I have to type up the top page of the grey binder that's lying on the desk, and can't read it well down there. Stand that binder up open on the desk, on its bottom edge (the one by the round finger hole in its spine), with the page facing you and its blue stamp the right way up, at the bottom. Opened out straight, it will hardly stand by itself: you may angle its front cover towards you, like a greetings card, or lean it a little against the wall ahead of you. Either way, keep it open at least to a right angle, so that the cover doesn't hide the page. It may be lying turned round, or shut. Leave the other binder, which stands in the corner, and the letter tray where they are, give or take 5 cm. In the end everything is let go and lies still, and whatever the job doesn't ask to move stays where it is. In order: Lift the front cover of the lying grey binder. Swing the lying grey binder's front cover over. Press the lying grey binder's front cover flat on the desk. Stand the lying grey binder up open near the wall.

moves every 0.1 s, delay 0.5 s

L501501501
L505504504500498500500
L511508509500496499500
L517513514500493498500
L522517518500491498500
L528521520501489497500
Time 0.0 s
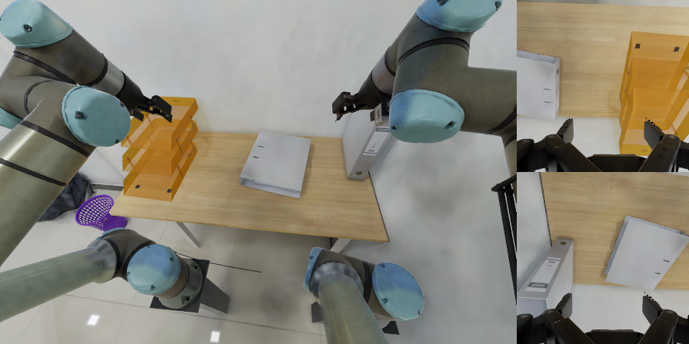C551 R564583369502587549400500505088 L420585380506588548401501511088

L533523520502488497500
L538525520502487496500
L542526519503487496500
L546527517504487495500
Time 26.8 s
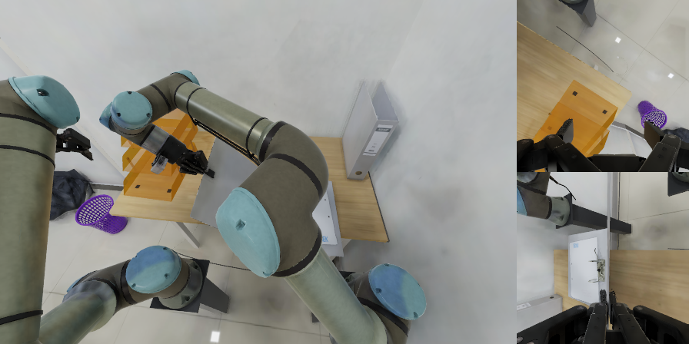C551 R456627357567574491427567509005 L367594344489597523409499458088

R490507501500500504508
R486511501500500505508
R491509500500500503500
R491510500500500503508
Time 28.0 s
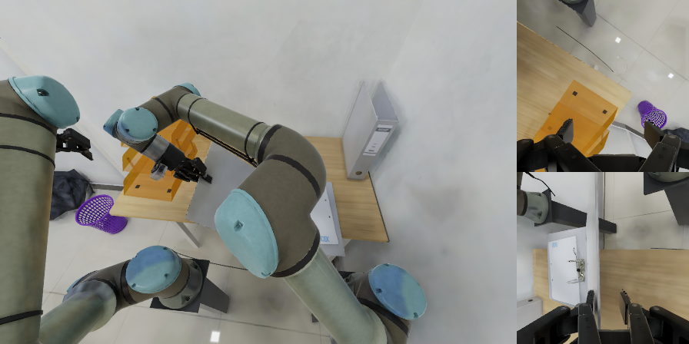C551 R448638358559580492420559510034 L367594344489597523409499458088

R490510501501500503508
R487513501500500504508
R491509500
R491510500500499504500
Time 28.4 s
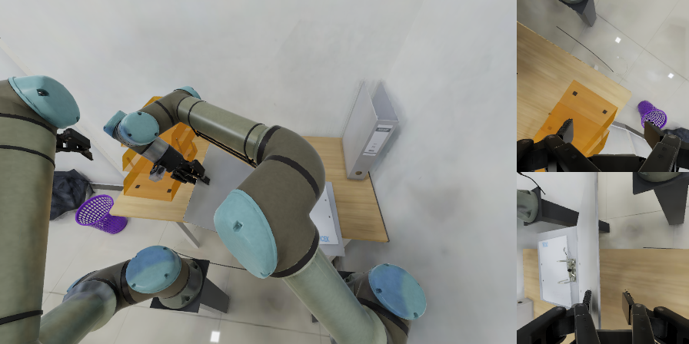C551 R445641358555583493418556511041 L367594344489597523409499458088

R491511501501499505500
R489514501501500506500
R493507500500500504500
R493507500500500505500
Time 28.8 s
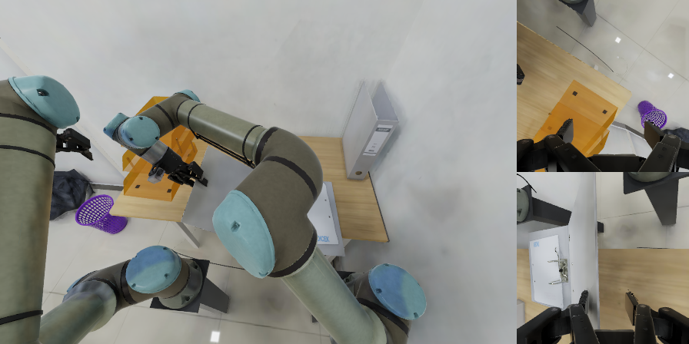C551 R441645359552585493416553511049 L367594344489597523409499458088

R492509500500500505500
R490513501501500507500
R493509501501500504500
R494510501501500505500
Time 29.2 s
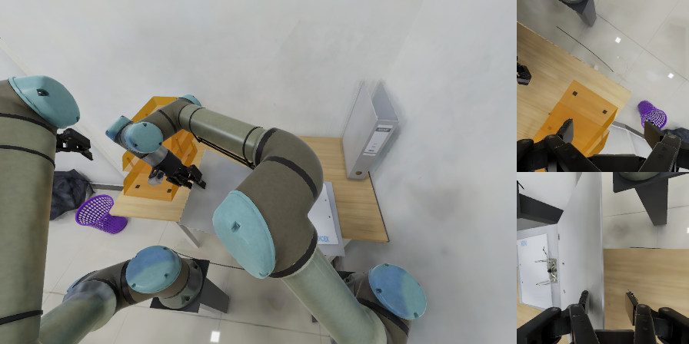C551 R438649359547588494413548511049 L367594344489597523409499458088

R493509501501500505500
R491514500500500507500
R494508500500500504500
R494509501500500505500
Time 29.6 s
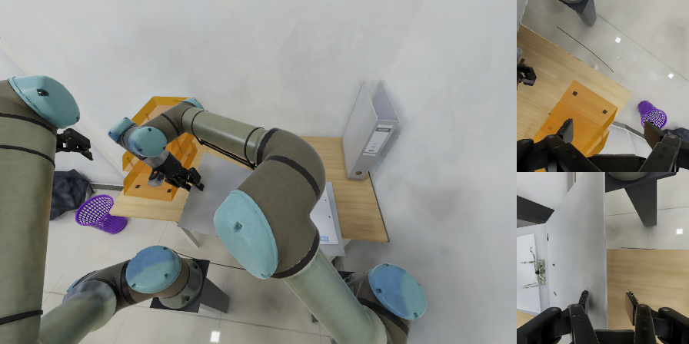C551 R435653359542591495410542511049 L367594344489597523409499458088

R494510501501500505500
R492515501501500507500
R495509500501500504500
R495509500500500505500
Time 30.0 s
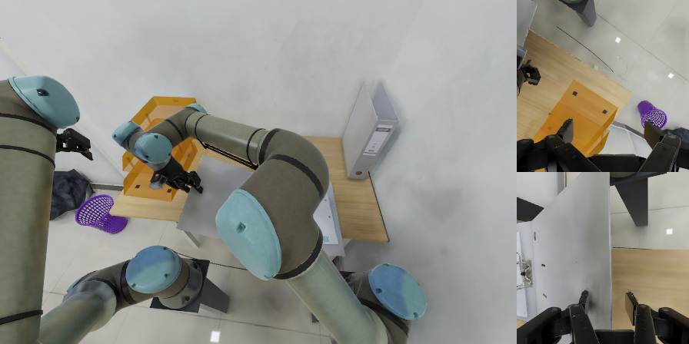C551 R432657359536593495408536512049 L367594344489597523409499458088

R495510501500500505500
R493514501500500507500
R495509501501500504500
R496510500501500505500
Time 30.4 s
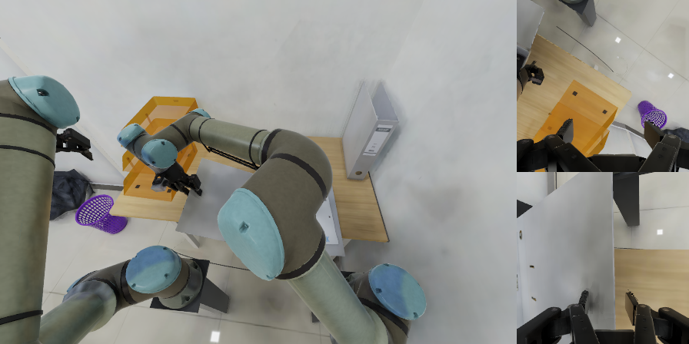C551 R430661360530595496406531512049 L367594344489597523409499458088

R495511500501500505500
R494515500501500507500
R496509501500500504500
R497510500500500505500
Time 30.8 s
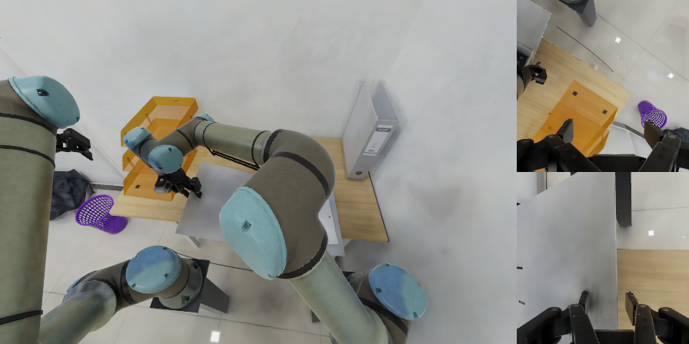C551 R428665360524597496404525512049 L367594344489597523409499458088

R496511500500500505500
R496516500501500507500
R497509501501500504500
R498510501501499505500
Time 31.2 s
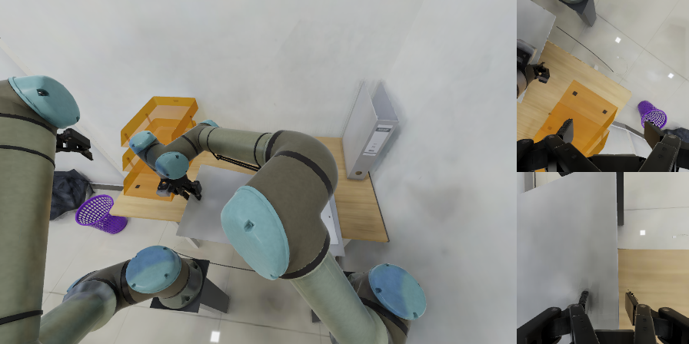C551 R426670360518598498402518513049 L367594344489597523409499458088

R497511501501499505500
R497516500500500506500
R497510500500500505500
R498509500500500504500
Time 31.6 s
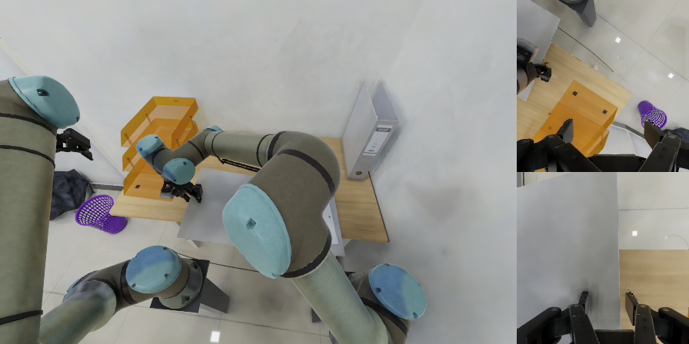C551 R425674360512599498402512513049 L367594344489597523409499458088

R499510500501500504500
R499509500501500504500
R499510500501500504500
R499507500500500504500
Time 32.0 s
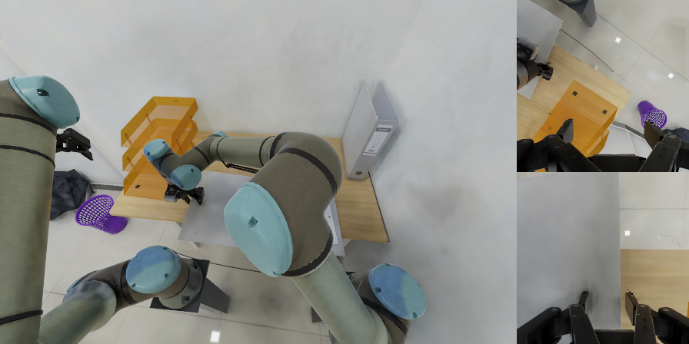C551 R424679361506600499401506512049 L367594344489597523409499458088

R499504500
R500504500500500503500
R499504500
R500506500501500503500
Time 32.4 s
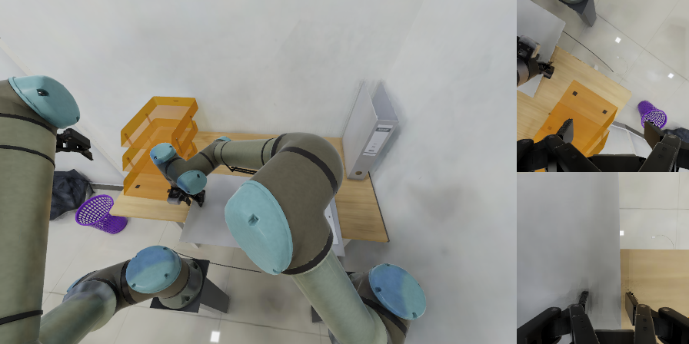C551 R424683361501600500401501512049 L367594344489597523409499458088

R499505500
R500506500500500502500
R499504500500500502500
R500505500
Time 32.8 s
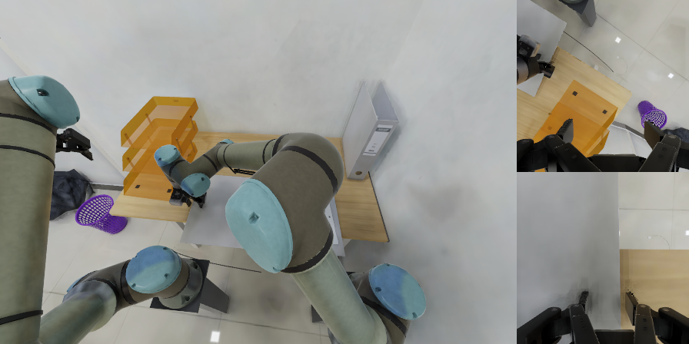C551 R423685361498600500401498513049 L367594344489597523409499458088

R500505499500500502500
R500503500
R501502500
R500494500
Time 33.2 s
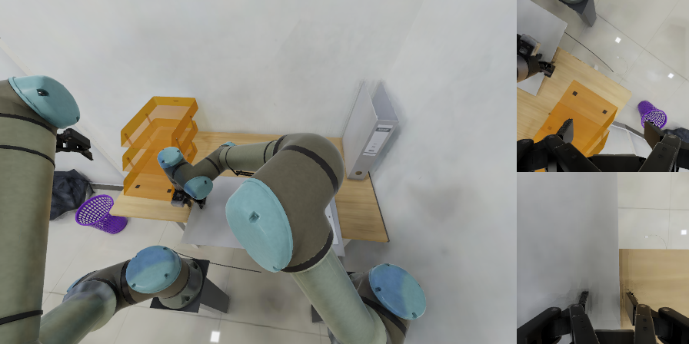C551 R423686361496600501401496513049 L367594344489597523409499458088

R500488500
R500488500
R499493500
R499498500
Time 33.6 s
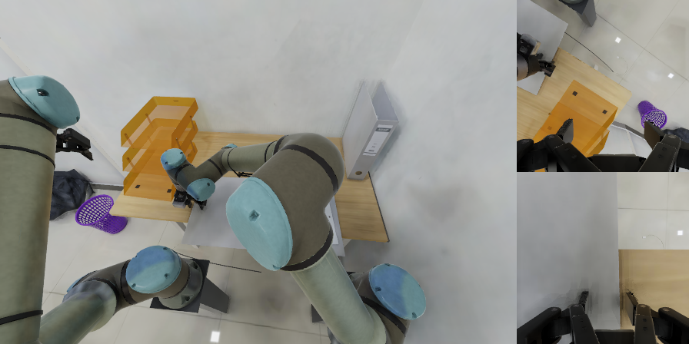C551 R423688361493600501401493513049 L367594344489597523409499458088

hold
R499498500
R499498500
hold
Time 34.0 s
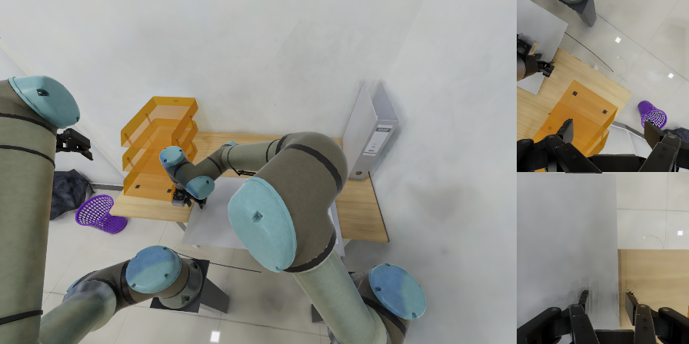C551 R423685361494600501401494513049 L367594344489597523409499458088

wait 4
R501500501
R503500503500498499500
R507501507499496499500
R512501511498494498500
R516502514497493498500
R519502516497491497500
R523502519496489497500
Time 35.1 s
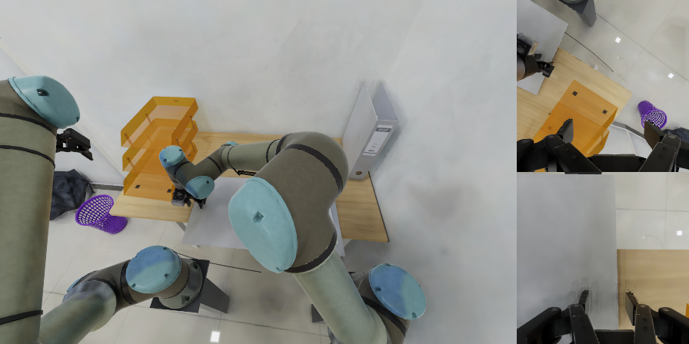C551 R423685361493600501401493512049 L367594344489597523409499458088

R526502521495487496500
R529502523494486497500
R532502523493485497500
R535502524492484498500
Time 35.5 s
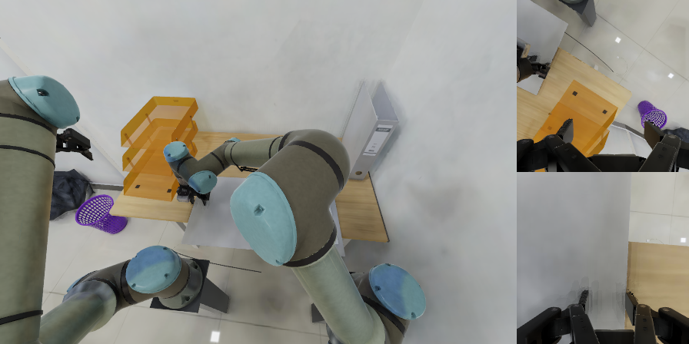C551 R426685364495600499400495506049 L367594344489597523409499458088

R537501524491483498500
R540501524491482499500
R542499524490482500500
R543498523489481501500
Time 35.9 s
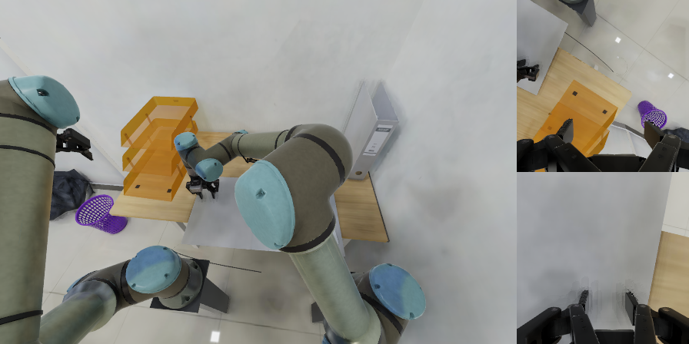C551 R437685372500600492401499488049 L367594344489597523409499458088

R544497522488481503500
R545497520488481504500
R547496519488481505500
R546494517488481506500
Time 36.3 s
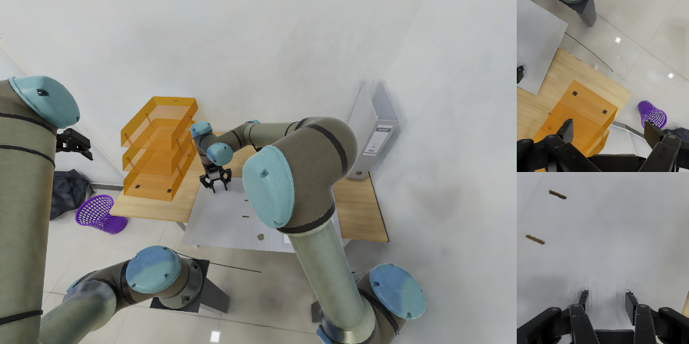C551 R450684381504598481406498467049 L367594344489597523409499458088

R546493515488482508500
R546492514487483509500
R545491512488483510500
R544491511488484511500
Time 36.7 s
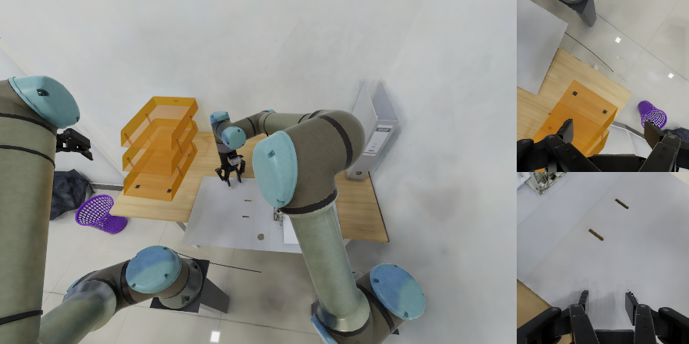C551 R466682388506595469417488446049 L367594344489597523409499458088

R542491509489485512500
R541489509489486512500
R539489506490487513500
R537489505491488513500
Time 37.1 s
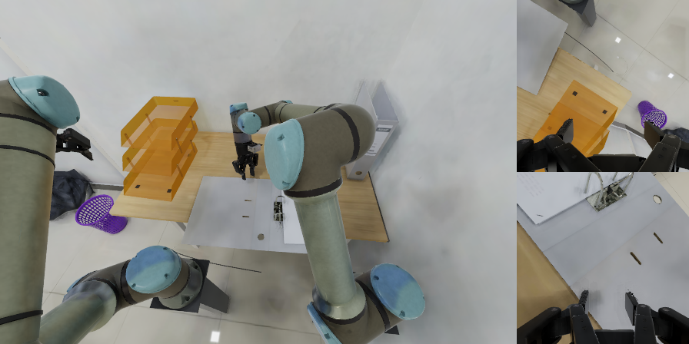C551 R483679394505590456433471432049 L367594344489597523409499458088

R534490503492489513500
R531489503493490512500
R528491502493491512500
R525492502494492511500
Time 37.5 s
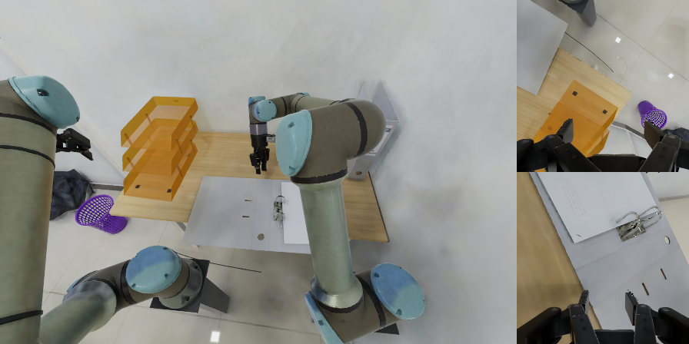C551 R498674397501584445453452426049 L367594344489597523409499458088

R522493501495494510500
R519494501496495508500
R515495500496496507500
R511496500497497505500
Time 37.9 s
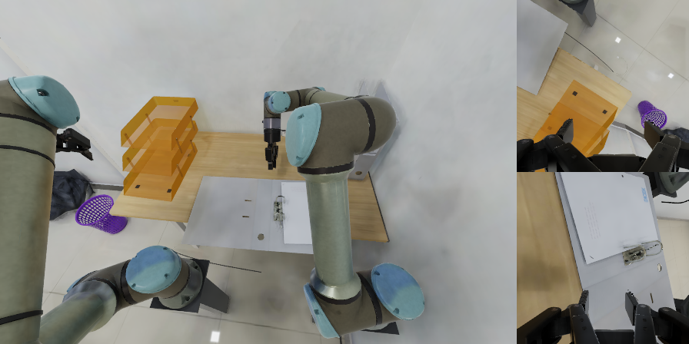C551 R510670398496578437473439426049 L367594344489597523409499458088

R507499500498499503500
R503501500
hold
hold
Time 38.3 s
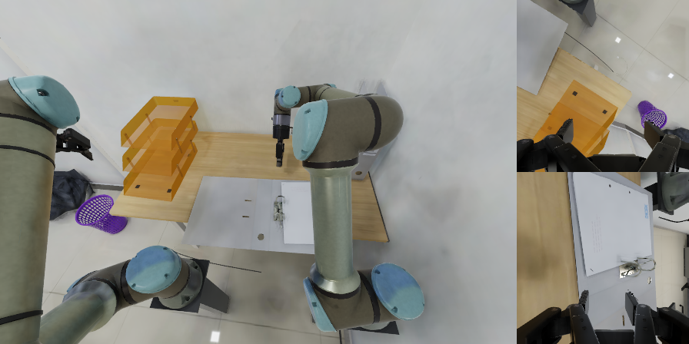C551 R518667399492574433486432428049 L367594344489597523409499458088

hold
hold
hold
hold
